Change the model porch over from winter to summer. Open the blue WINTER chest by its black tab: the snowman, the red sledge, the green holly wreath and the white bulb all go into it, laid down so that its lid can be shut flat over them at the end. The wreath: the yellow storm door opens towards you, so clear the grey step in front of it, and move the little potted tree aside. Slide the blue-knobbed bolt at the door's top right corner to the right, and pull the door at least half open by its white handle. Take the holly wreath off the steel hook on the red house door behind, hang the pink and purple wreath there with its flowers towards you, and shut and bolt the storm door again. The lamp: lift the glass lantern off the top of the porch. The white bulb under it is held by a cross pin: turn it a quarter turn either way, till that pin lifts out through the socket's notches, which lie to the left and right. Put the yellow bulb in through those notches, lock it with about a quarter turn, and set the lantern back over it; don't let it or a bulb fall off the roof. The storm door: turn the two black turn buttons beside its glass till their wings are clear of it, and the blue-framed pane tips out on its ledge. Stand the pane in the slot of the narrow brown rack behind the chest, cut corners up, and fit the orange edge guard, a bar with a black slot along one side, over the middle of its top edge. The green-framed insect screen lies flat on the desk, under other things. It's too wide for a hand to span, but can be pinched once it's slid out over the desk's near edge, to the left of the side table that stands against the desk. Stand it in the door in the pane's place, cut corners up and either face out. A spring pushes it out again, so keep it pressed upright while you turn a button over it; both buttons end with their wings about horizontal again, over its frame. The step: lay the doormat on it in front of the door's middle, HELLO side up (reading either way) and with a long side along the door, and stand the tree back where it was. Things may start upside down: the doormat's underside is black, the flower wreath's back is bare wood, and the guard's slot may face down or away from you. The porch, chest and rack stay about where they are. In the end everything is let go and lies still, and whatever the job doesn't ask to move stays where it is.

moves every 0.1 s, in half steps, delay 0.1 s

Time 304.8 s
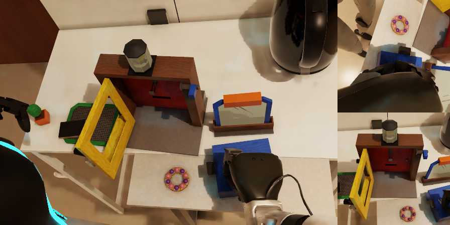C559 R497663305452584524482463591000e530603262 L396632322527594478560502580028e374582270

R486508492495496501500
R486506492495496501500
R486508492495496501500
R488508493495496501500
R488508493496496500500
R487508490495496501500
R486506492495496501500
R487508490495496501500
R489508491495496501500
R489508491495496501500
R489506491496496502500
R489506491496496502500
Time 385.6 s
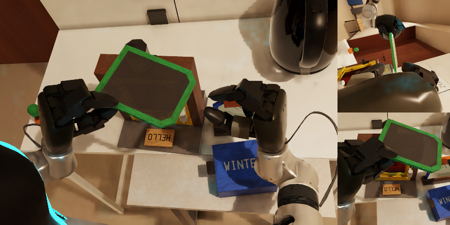C559 R493612317406475522528405511033e517628266 L457604317590511543511401502005e385614293

R484496500508494507500 L515496506504494493499e520538498
R484496500509494508500 L515492506506494494499
R484498500509494508500 L514490508506494494499
R488498497504496505500 L509492505505494496499
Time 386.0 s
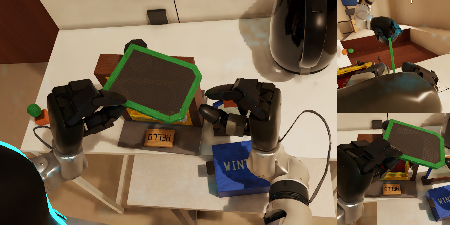C559 R492611318407469520533406507033e514629268 L460605318589508546508400502005e387618294

R489500496 L504492500
R490498497 L501492498
R490500497 L502490497
R490500497 L502490497
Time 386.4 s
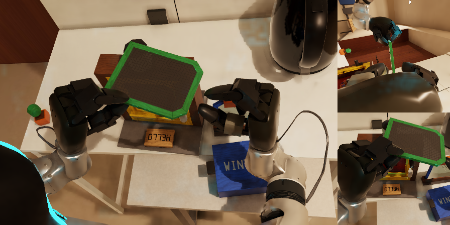C559 R492611318407469520533406507033e514630268 L460605319588508548508400502005e389620294

R490500497 L502490497
R490498497 L502490497
R495498497 L502492497
L501494498
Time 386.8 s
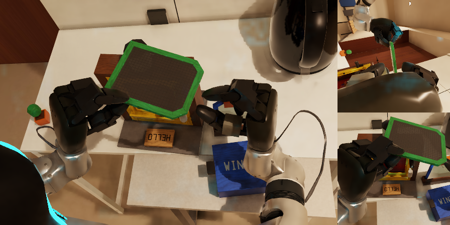C559 R491611317407469518533406507033e514630268 L460604318588507547507400501005e389620294

hold
hold
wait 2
R489498507504498500500
R481496512507496500500
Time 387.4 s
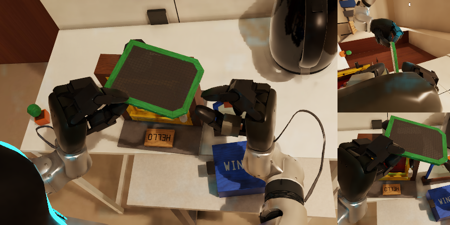C559 R490610318407468517534406507033e513630269 L460604318588506547507400500005e389620294

R478496515508496498500
R485500510
R485500505
R485498503
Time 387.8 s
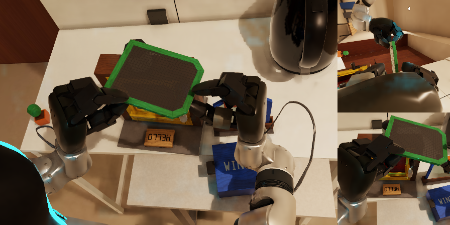C559 R487610320406468515533406504033e510630272 L460604318588506547507400500005e389620294

R483496502
R481496501
R483496502
R487498502
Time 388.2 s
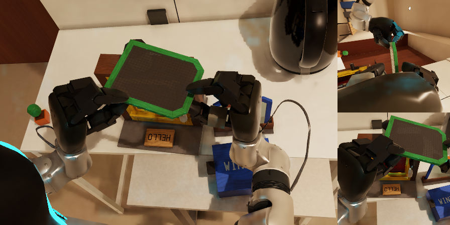C559 R485609320406468515533406503033e510631272 L460604318588506547507400500005e389620294

R493500500
R496502500500498500469
R496502500500498500469
R496502500500498500481
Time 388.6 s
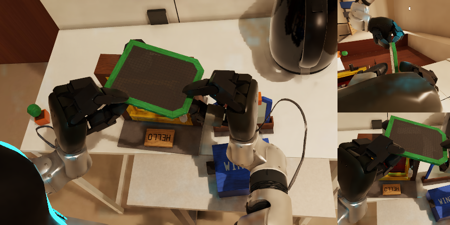C559 R484608320407467514533406503006e510631272 L460604318588507547508400501005e389620294

R496502500
R496502500e507494500
Re507494500
R497502501
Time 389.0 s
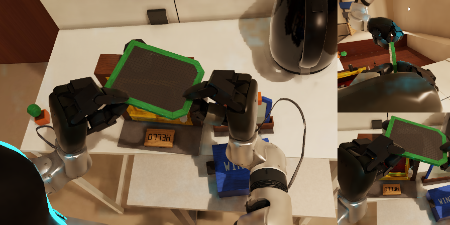C559 R484608320407467514534406503005e510631272 L460604318588507547507400501005e389620294

R498502499
hold
hold
hold
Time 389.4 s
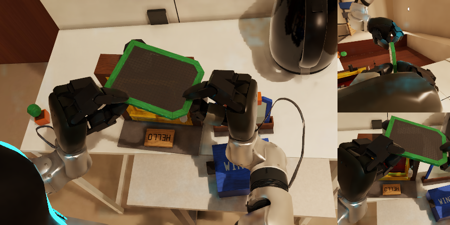C559 R484608320407467514534406503005e510630272 L460604318588507547507400501005e389620294

L500500500500500500533
L500500500500500500533
L500502500500502500524
R504498500 L500504500499502502516
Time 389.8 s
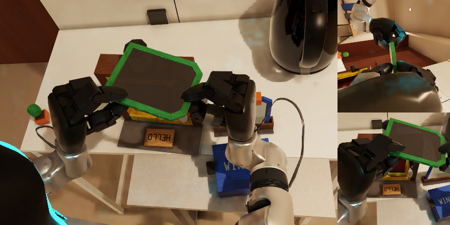C559 R483609320406469513532405504005e510630272 L460603318588506547506400500020e389620294

R503498502 L500504500499500502511
R503498502 L500504504499498502509
R503498499 L499504502499498502507
R501496498 L500502500500500500506
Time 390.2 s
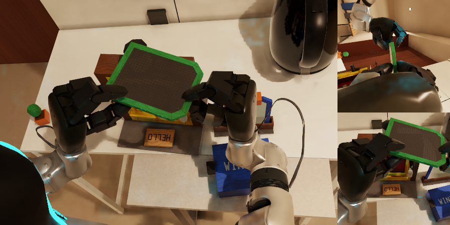C559 R484609320406468514532406504005e510630272 L460604318588506547507400500026e389620294

R500496500 L500502500500500500506
L500502500500500500505
L500502500500500500505
L500500500498500499505
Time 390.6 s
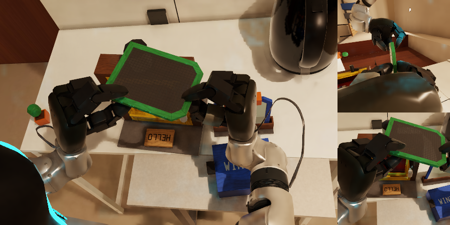C559 R484609320406468513533406503005e510630272 L460604318588506547507400500027e389620294

L500500500498500499505
L501500498500500500505
L501500498500500500505
L500500500500500500505
L477498487500500500505
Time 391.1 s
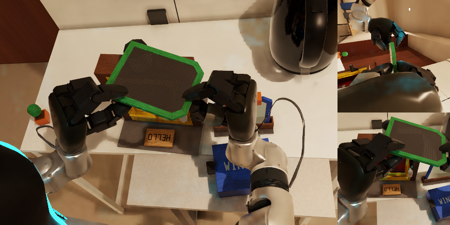C559 R484609320406468514533406503005e510630272 L460604318588506547507400500027e387619293

L453498473500500500505
L440498472495500504500
L442500476490502506500
L446508490479502513500e449446448
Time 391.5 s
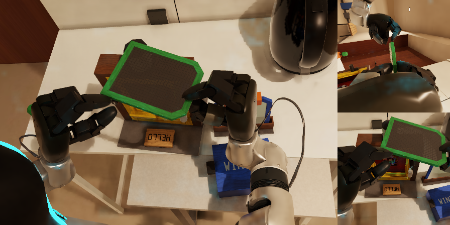C559 R484609320406468514533406503005e510630272 L450605315587511548511401504027e380613287

L447516500471500518500e456436447
L449518505467500521500
L450516506469500522500
L450520506465498521500
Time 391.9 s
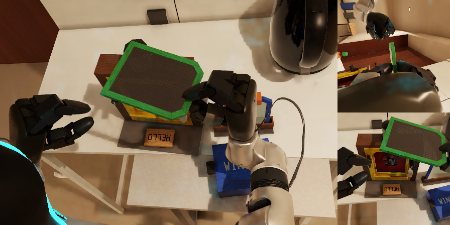C559 R484609320406468514533406503005e510630272 L440609315583533545525406522027e374599279

L449522508465498521500
R494498490508498486499 L446526510465496521500
R486494480516498472499 L445528512465494521500
R481492473522494462499e527478497 L442530513464494523505
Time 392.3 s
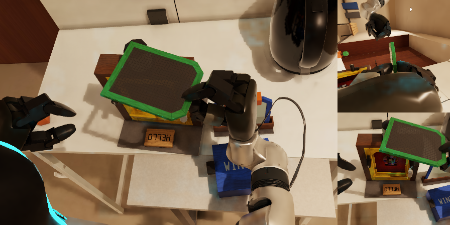C559 R483609319404474512527404501005e512629272 L432613316576553537539417540027e375583276

R479492472526494459499e529476498 L439532513463494525505
R480498475523494460499 L437532513463494525505
R479502476523492460499 L437532513463492525505
R484498479525494461499 L436532514463492527505
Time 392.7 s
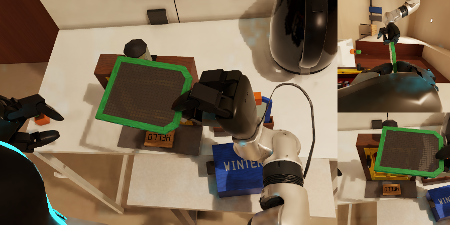C559 R479608314400497506503401488004e515625272 L423618317567571523550435557027e379574274

R484498479523492460499 L435532516465492528505
R484500479523492460499 L434530515465490528505
R484504479523492460499 L434528515465490528505
R485506482523492460499e521466503 L434526518468492528505e495504493
